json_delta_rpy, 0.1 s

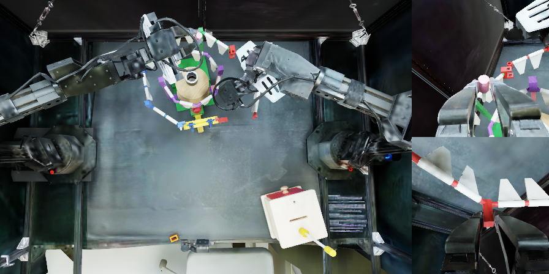R 197 -167 228, 15 -22 -97, 84 55 0, 12. L 271 13 310, 48 -83 -28, -86 -38 -34, 13. Camera -20 6 857, 9 -2 -100, -1 -100 2

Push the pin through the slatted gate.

{"right": {"grip": 0.00}, "left": {"position": {"x": 0.5, "y": -6.4, "z": -1.2}, "rotation": {"roll": -0.6, "pitch": 0.9, "yaw": -0.6}, "grip": 0.00}}
